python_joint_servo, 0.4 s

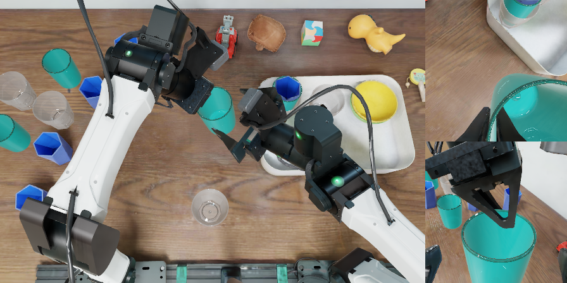R joints 33 69 45 5 -19 -13, 304 8 281, 59 75 -30, 81 -58 12, 92. L joints -20 100 100 -68 21 19, 357 61 254, 22 -46 -86, -69 -70 19, 7. Camera 35 51 906, 32 -1 -95, -1 -100 1
right.servo_j([0.574, 1.197, 0.793, 0.086, -0.334, -0.226])
right.gripper.move(0.092)
left.servo_j([-0.356, 1.745, 1.744, -1.178, 0.372, 0.323])
left.gripper.move(0.007)

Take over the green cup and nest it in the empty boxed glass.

right.servo_j([0.619, 1.396, 0.857, 0.200, -0.286, -0.201])
left.gripper.move(0.000)
